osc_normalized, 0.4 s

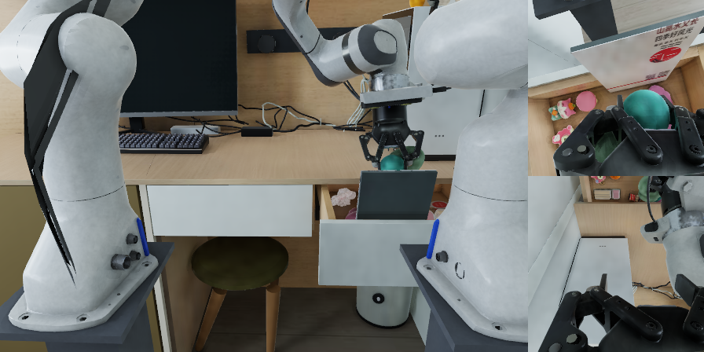R 347 -353 381, 48 1 -88, 0 100 1, 88. L 288 -241 55, -41 -2 -91, 22 97 -13, 51. Camera -525 -8 348, 94 7 -34, 6 -100 -3

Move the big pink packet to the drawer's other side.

[0.012, 0.076, -0.160, 0.011, 0.108, 0.000, -1.00, 0.123, 0.100, 0.039, 0.000, 0.000, 0.000, 0.72]
